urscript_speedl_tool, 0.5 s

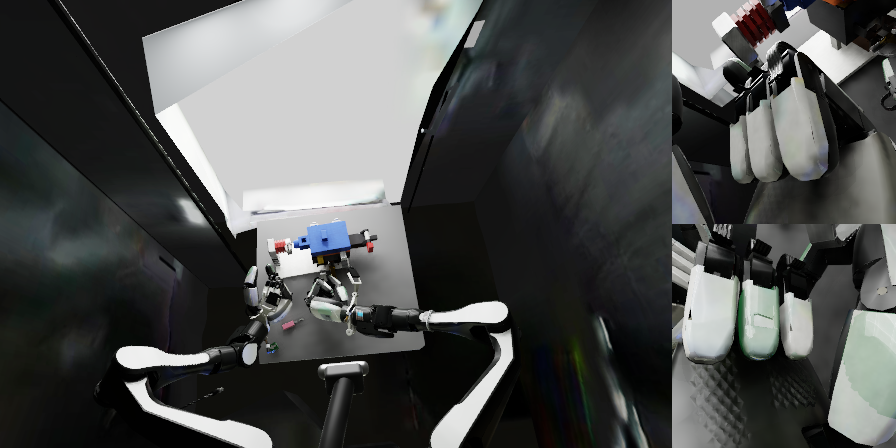R -57 1138 350, -9 85 52, 98 -1 18, 16, tips 47 89 68, 52 50 74, 23 78 2, 36 76 -13, 48 75 -28. L -227 1034 353, -49 -2 87, 64 67 37, 32, tips 30 -105 65, 35 -51 71, 9 -85 -1, 27 -83 -16, 40 -82 -29. Camera 1189, -2 90 43, 100 2 0

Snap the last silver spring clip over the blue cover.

speedl(in_tool([0.020, -0.003, -0.007, 0.02, -0.03, -0.01]), a=5) # right
rq_move(255) # right
set_thumb([0.000, 0.000, 0.000]) # right
set_index([0.000, 0.000, 0.000]) # right
set_middle([0.000, 0.000, 0.000]) # right
set_ring([0.000, 0.000, 0.000]) # right
set_little([0.000, 0.000, 0.000]) # right
speedl(in_tool([0.000, 0.000, 0.000, 0.00, 0.00, 0.00]), a=5) # left
rq_move(156) # left
set_thumb([0.000, 0.000, 0.000]) # left
set_index([0.000, 0.000, 0.000]) # left
set_middle([0.000, 0.000, 0.000]) # left
set_ring([0.000, 0.000, 0.000]) # left
set_little([0.000, 0.000, 0.000]) # left
